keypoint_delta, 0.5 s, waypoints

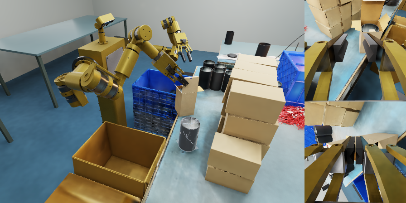R 181 489 898, 69 71 16, -69 71 -16, 2. L 235 464 1173, 20 50 -84, -97 0 -23, 29. Camera 736, 0 56 83, 100 0 0

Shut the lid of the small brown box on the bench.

R495495530503497501497503499 L500501501496499499504499501
